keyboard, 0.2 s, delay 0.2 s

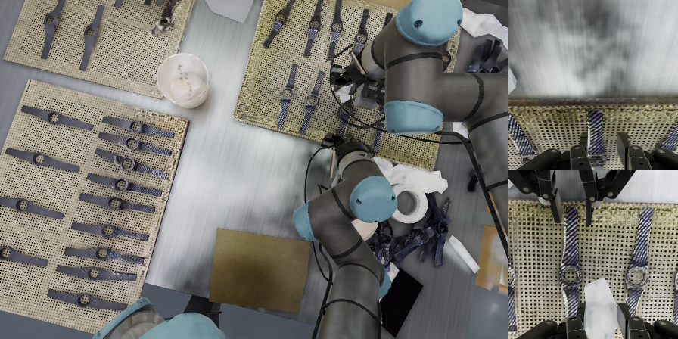R 269 607 278, 3 99 12, -98 0 22, 38. L 278 658 159, 17 80 58, -96 0 28, 36. Camera 708, 4 99 10, 100 -4 0

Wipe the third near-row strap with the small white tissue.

R> s1 x38
